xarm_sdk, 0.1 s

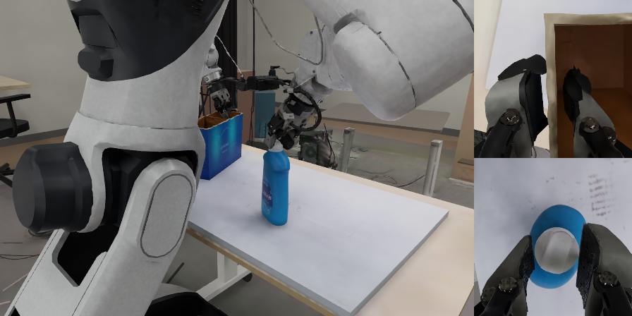R 204 -118 189, 8 57 -82, 99 -14 0, 32. L 462 291 134, 14 -42 -90, -95 -32 0, 12. Camera -399 -588 416, 67 66 -33, 70 -71 0
right.set_servo_cartesian([204.2, -117.7, 189.2, -179.9, -35.0, 81.9])
right.set_gripper_position(229)
left.set_servo_cartesian([462.0, 291.0, 134.5, 179.7, -25.9, -71.2])
left.set_gripper_position(83)

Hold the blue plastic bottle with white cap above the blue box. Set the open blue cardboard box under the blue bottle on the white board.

right.set_servo_cartesian([204.4, -117.7, 189.2, -179.9, -35.0, 81.9])
right.set_gripper_position(0)
left.set_servo_cartesian([461.8, 290.8, 135.2, 179.8, -25.9, -70.8])
left.set_gripper_position(0)
